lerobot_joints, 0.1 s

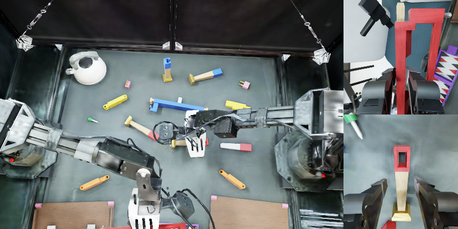R joints -9 16 22 2 48 -14, 51 -88 25, 0 5 -100, -100 -9 -1, 40. L joints -12 19 -10 -48 77 -14, -260 54 231, -72 5 -69, 68 19 -70, 14. Camera -184 -12 924, 35 0 -94, 4 -100 1
{"right_j1.pos": -9.1, "right_j2.pos": 16.0, "right_j3.pos": 21.9, "right_j4.pos": 1.7, "right_j5.pos": 48.1, "right_j6.pos": -14.3, "right_grip.pos": 62, "left_j1.pos": -12.5, "left_j2.pos": 18.8, "left_j3.pos": -9.9, "left_j4.pos": -48.0, "left_j5.pos": 77.3, "left_j6.pos": -14.3, "left_grip.pos": 22}

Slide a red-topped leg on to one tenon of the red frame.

{"right_j1.pos": -9.1, "right_j2.pos": 16.5, "right_j3.pos": 22.7, "right_j4.pos": 1.7, "right_j5.pos": 46.6, "right_j6.pos": -14.3, "right_grip.pos": 63, "left_j1.pos": -12.5, "left_j2.pos": 18.8, "left_j3.pos": -9.9, "left_j4.pos": -48.0, "left_j5.pos": 77.3, "left_j6.pos": -14.3, "left_grip.pos": 0}
